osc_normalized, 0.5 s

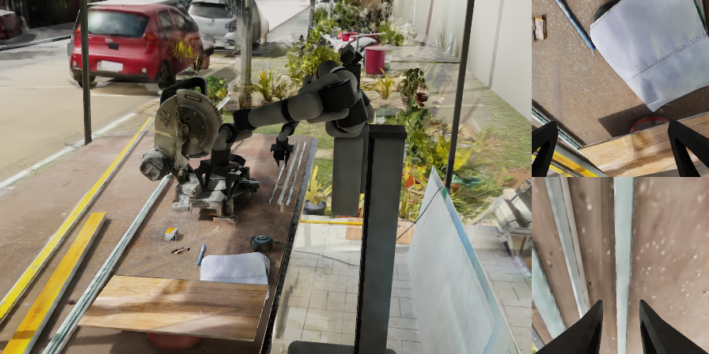R 274 -615 33, 0 -14 -99, 100 0 0, 29. L 368 312 252, 10 12 -99, -91 42 -4, 89. Camera 12 1789 853, 13 -93 -34, -99 -14 0

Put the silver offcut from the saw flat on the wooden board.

[-0.001, 0.018, 0.118, 0.000, 0.000, 0.000, 0.34, 0.003, -0.163, -0.028, 0.012, -0.021, -0.105, -0.99]
